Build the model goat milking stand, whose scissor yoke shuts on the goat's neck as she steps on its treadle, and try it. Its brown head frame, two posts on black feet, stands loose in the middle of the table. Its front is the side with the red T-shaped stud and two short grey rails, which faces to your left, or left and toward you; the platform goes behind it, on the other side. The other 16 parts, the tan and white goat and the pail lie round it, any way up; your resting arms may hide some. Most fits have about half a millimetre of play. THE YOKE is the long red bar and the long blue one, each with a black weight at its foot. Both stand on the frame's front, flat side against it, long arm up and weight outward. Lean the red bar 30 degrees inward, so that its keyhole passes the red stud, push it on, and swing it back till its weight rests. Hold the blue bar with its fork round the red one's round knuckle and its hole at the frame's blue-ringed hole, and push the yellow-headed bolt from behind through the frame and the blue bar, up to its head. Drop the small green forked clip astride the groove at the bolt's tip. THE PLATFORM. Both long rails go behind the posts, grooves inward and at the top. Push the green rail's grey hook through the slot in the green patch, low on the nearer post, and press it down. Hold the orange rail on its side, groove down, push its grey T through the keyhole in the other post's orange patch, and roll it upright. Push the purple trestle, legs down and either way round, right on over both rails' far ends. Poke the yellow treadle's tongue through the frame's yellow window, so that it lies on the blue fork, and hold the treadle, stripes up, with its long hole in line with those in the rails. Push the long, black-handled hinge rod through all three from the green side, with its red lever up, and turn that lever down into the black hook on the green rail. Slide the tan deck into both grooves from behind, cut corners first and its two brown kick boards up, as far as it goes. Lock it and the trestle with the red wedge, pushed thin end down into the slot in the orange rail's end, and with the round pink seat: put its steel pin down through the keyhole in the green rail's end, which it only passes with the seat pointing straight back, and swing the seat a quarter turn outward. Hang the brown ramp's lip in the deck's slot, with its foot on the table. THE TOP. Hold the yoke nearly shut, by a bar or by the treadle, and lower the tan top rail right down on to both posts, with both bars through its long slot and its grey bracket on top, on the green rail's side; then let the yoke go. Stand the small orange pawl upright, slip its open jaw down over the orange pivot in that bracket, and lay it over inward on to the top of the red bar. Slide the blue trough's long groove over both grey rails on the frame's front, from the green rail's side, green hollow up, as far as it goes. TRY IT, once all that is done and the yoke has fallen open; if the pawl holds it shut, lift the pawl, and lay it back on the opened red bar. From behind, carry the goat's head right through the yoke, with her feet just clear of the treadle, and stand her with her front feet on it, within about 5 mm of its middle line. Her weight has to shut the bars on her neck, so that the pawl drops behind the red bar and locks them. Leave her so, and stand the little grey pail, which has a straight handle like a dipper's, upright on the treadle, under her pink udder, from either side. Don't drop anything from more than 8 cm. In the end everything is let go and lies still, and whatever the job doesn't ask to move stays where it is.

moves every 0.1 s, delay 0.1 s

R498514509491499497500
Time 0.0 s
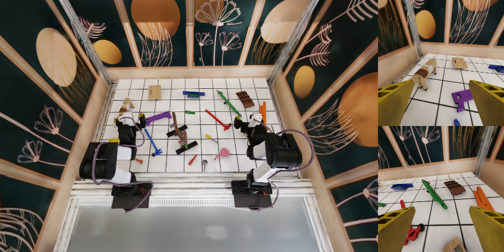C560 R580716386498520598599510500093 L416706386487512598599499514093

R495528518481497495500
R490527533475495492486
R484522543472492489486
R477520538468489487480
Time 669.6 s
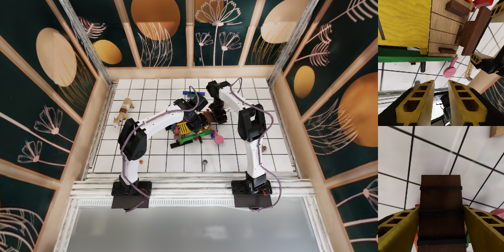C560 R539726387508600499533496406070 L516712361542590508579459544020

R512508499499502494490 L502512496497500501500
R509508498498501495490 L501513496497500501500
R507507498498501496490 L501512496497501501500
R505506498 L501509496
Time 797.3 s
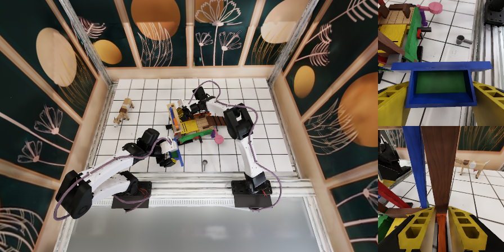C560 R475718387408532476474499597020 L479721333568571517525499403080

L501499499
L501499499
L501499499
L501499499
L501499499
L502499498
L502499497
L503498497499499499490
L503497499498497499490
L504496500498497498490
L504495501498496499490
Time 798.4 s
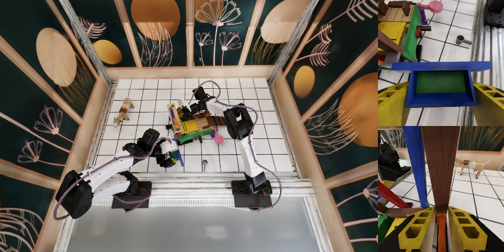C560 R475718387408532476474499597020 L479721333568572517527497404080

L504495502498496498490
L505494502499497498490
L505493503499497498490
L506492503
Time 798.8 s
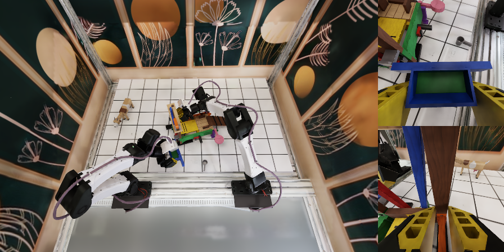C560 R475718387408532476474499597020 L479721332568572516530493405080

L506492504
L505492504
L505492505
L505492505503500499490
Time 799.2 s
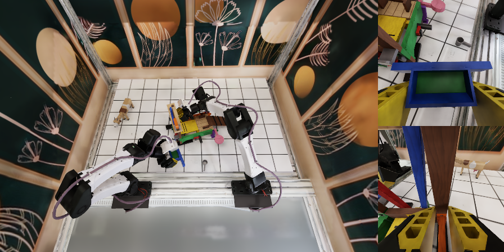C560 R475718387408532476474499597020 L480721332568572516532491406080

L505492505503500499490
L504492505503500499490
L504492506503500499490
L504493505
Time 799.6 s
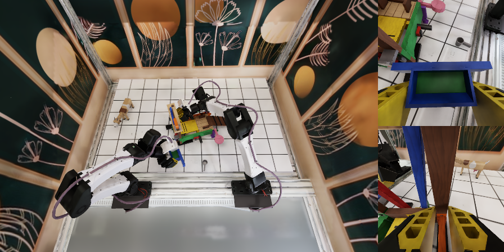C560 R475718387408532476474499597020 L480721332568572516532491406080

L502496503
L501499501
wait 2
L501499501
L502499501
L502499501
L502498501
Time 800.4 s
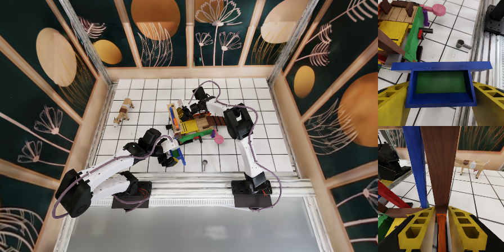C560 R475718387408532476474499597020 L481720333568571517532492406080

L502498502
L501498502
L501498502
L500498502
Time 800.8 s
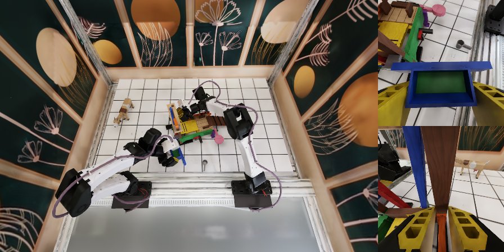C560 R475718387408532476474499597020 L481720333568571517532493405080

L500499502
hold
hold
L498501501
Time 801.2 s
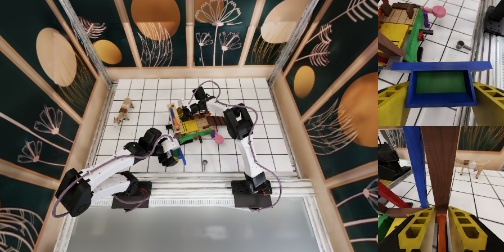C560 R475718387408532476474499597020 L481719333568571518532493405080

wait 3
L498501499
L498502499
L498502499
L498502499
L497503499
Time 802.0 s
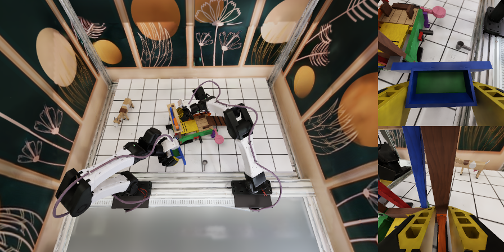C560 R475718387408532476474499597020 L481719333569571517532492405080

L497503499
L497503499
L497504499
L496504499
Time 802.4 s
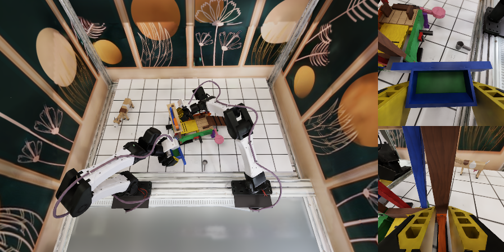C560 R475718387408532476474499597020 L481719333569570517531492405080

L497504499
L497504499
L497503499
L498502499
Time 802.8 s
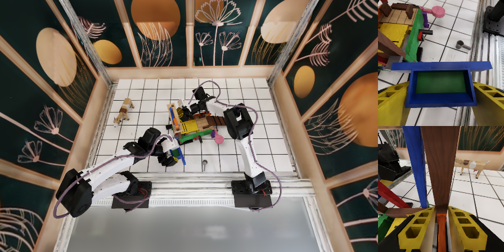C560 R475718387408532476474499597020 L481719333569570517531493405080

hold
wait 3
L499501499500501500490
L499501500501503500490
L498502500502504501490
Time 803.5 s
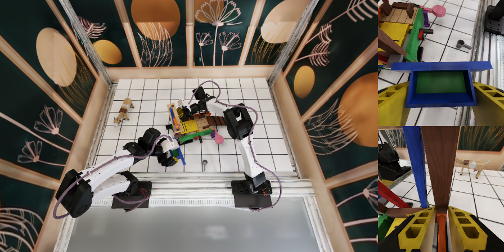C560 R475718387408532476474499597020 L480720333569571517531493405080

L498502501502505501490
L498502501502505501490
L497502501502505501490
L497502502502504501490
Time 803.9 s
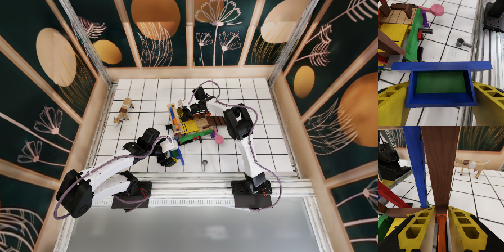C560 R475718387408532476474499597020 L480720333569570517528496404080

L497502503502504501490
L497502503501504501490
L498501504501503501490
L498501505
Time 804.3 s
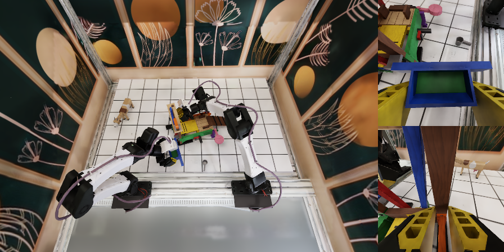C560 R475718387408532476474499597020 L479720333569570516525497403080

L498501506
L498501507
L498500507
L498500508
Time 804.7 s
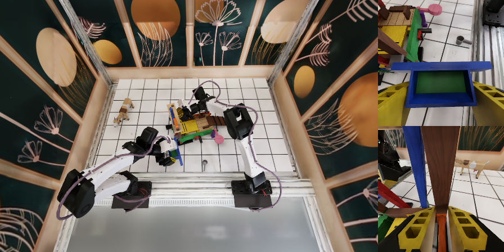C560 R475718387408532476474499597020 L479721334570570515523499403080

L498499508
L499499508
L499499506
L499499504498498501490
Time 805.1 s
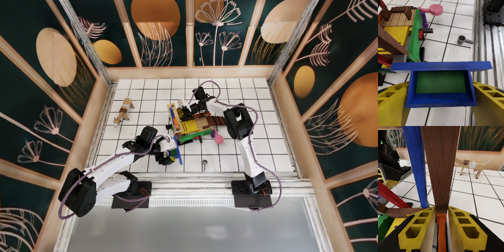C560 R475718387408532476474499597020 L478721336570570516522500402080

L500499504498498501490
L500499504498498501490
L500499504498498501490
L500499503
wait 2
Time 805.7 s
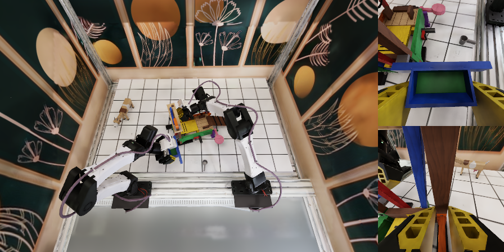C560 R475718387408532476474499597020 L478721337569570517524500403080

hold
hold
hold
L500500501501500500490
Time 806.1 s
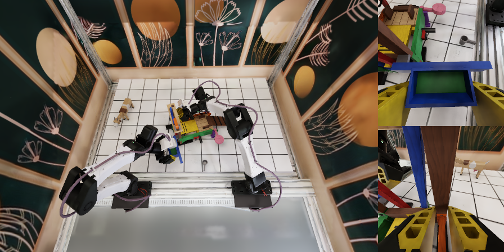C560 R475718387408532476474499597020 L478721337569571516524499403080

L500500503503500500490
L499501506502501500490
L498501508
L497501511
L496501511
L496501511503502500490
L496501511503502500490
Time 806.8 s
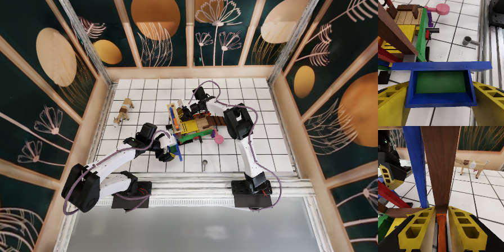C560 R475718387408532476474499597020 L477721340569571517525498403080

L496501511503502500490
L496501512503502500490
L496502512
L495502513502501501490
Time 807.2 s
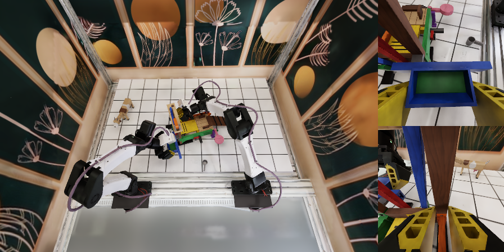C560 R475718387408532476474499597020 L476721344569570517526498403080

L497502509
L498502505
L498502503503502501490
L498502503503501501490
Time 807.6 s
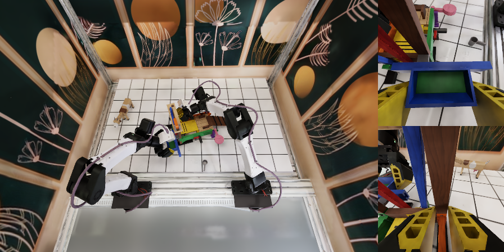C560 R475718387408532476474499597020 L476721346569570517526498403080

L499502503503501501490
L499502502503501501490
L499502502
L499502502
L499502502
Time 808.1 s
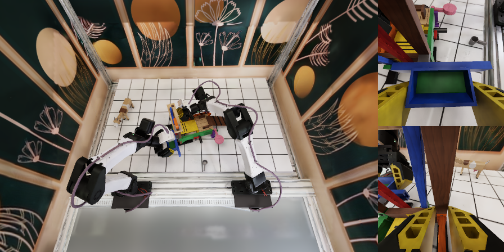C560 R475718387408532476474499597020 L475721346569571517525499403080

hold
hold
hold
hold
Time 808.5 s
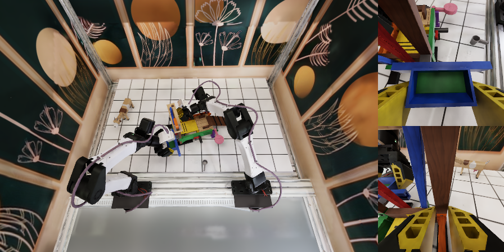C560 R475718387408532476474499597020 L475721347568571518525501403080

L500501499
L500501499
L500502499
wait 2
L499501500499501499490
L499500501498502499490
L498500504
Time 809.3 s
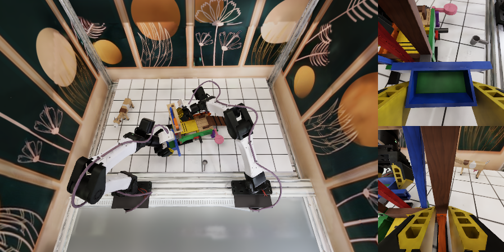C560 R475718387408532476474499597020 L475721347569570518525501403080

L497500508499501500490
L496499511
L496499514
L495499516500499503490
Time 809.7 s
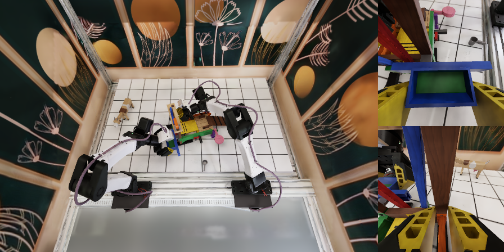C560 R475718387408532476474499597020 L475721348572568515522499403080

L495499516500499503490
L495499517501498503490
L494499520502498503490
L493499524502497504490
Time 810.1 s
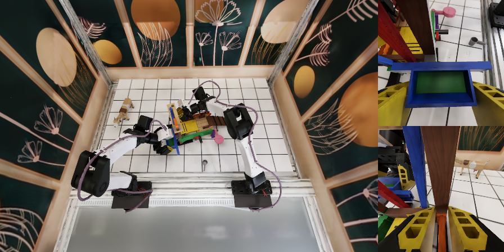C560 R475718387408532476474499597020 L474721349572568513521496402080

L492499527503496504490
L492499526504495504490
R498500497 L492500524505495504490
R498500496 L492500523505494504490
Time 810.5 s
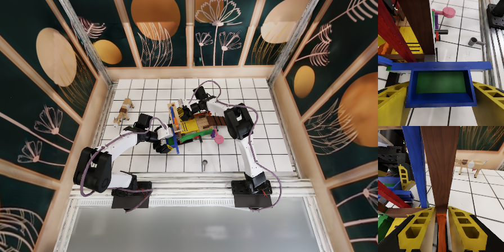C560 R476718388408532477475499597020 L474720350573568510519494402080

R498500496 L493500523505494504490
R498500496 L493500522504494504490
R498500496 L492500523505494504490
R498500496 L492500523505494504490
R498500497 L492500522504494504490
R498500497 L493500523505494504490
R498500497 L493500523505494504490
R498500497 L492500523505494504490
R499500497 L493500523505494504490
R499500497 L493500522505494504490
R500500500500500500490 L500500500500500500490
hold
hold
hold
hold
L500500500
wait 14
L499501502501498502490
L498501503502495504490
L499501502503495504490
L500500500503496504490
L499500500502497503490
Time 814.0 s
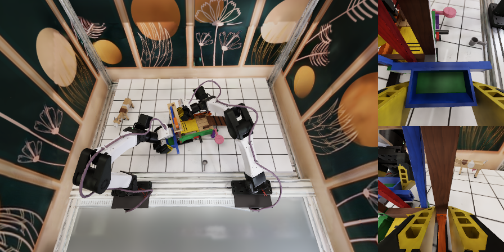C560 R476718388408532477475499597020 L474721350572568513521497402080

L500500497500498502490
L500500496
L500500496498498502490
L500500496498498502490
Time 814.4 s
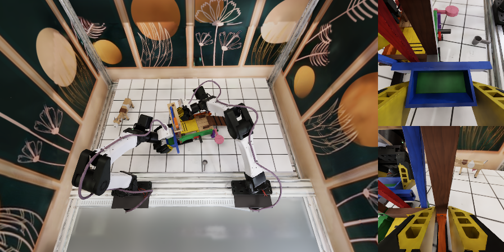C560 R476718388408532477475499597020 L474721351571569515521500402080

L500500496498498501490
L500500496498498501490
L500500496
L500500497
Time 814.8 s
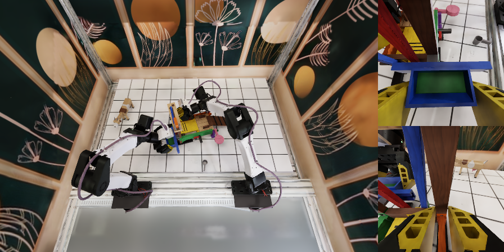C560 R476718388408532477475499597020 L474721351570569516523500403080

L500500497
L500500497
L500500497
L499500497
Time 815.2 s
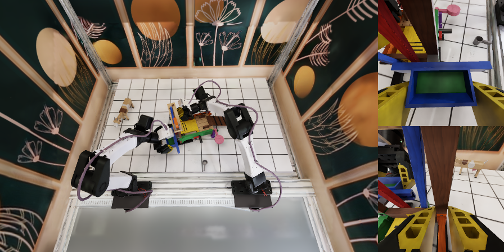C560 R476718388408532477475499597020 L474721351570570517524500403080

L499500497
L500500497
L500500498
hold
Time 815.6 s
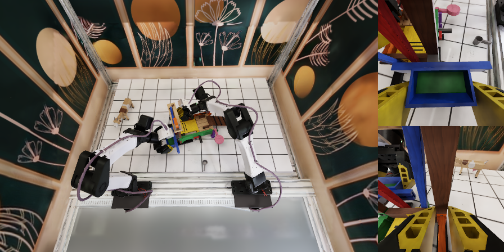C560 R476718388408532476475499597020 L474721351570570516524499403080

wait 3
L500500501
L499499503
L499499506
L499499507501501500490
L499499510
L498499513
L498499512
L498500511
L498500510
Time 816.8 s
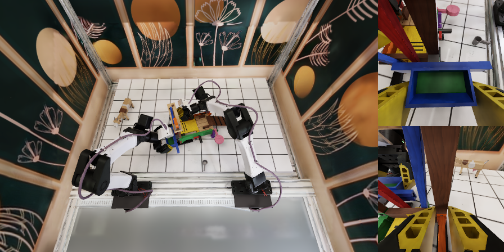C560 R476718388408532476475499597020 L474721351570569515523498403080

L498500510
L498500510
L498499510
L499500509
L499500506
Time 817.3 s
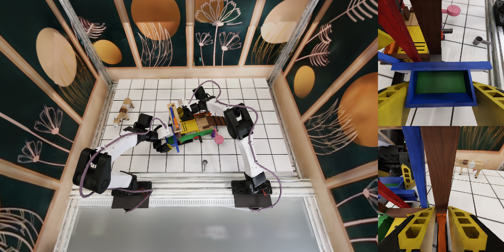C560 R476718388408532476475499597020 L474721352570569515522498403080

L500500504
L500500504
L500500504
L500500504
L500500504
L500500503
L500499503
L500499503
L500499503
L500499503
L500499503
L500499501500499501490
L499499500500498502490
L500499502
